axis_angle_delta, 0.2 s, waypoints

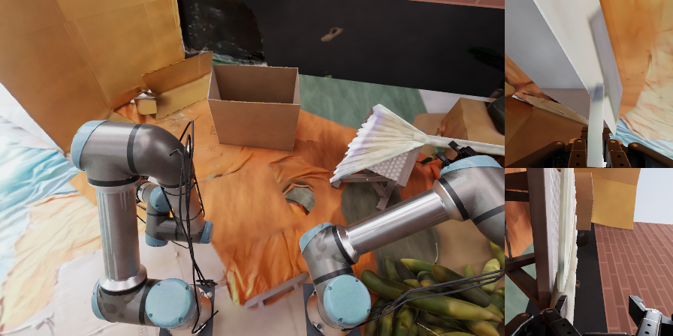R 521 -683 310, 81 58 10, -10 -2 99, 77. L 453 493 187, 48 65 -59, -87 40 -28, 19. Camera -105 2 1239, 51 1 -86, -1 -100 -2

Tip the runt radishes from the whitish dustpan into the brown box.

right position: 0.0 0.0 0.0; rotation: -0.02 -0.98 0.18 0.1; gripper: 7.6
left position: 0.0 0.0 -1.5; rotation: -0.13 -0.92 0.37 0.1; gripper: 0.0
